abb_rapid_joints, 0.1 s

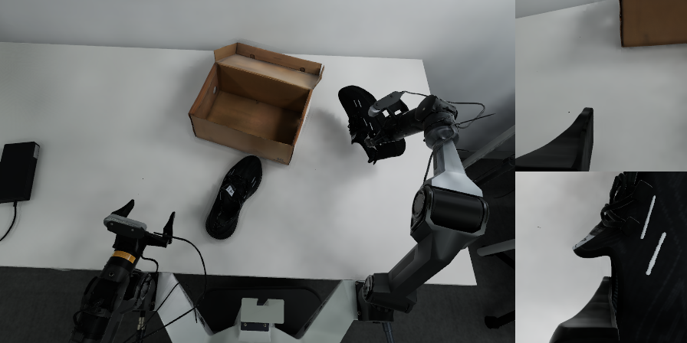R joints -12 104 -83 19 58 -55, 425 -334 123, 30 15 -94, 56 -83 5, 77. L joints -15 -2 1 7 25 1, 170 272 121, 91 -15 -38, -21 -97 -13, 100. Camera -48 8 882, 41 0 -91, 4 -100 2
T_ROB_R: MoveAbsJ [-11.8,104.4,-83.3,18.9,57.6,-54.6], vmax, fine, tool0;
T_ROB_R: g_MoveTo 76.8;
T_ROB_L: MoveAbsJ [-15.5,-1.8,0.8,6.8,25.0,1.0], vmax, fine, tool0;
T_ROB_L: g_MoveTo 100.4;

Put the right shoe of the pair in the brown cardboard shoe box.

T_ROB_R: MoveAbsJ [-7.6,99.6,-92.8,17.2,64.6,-55.8], vmax, fine, tool0;
T_ROB_R: g_MoveTo 50.5;
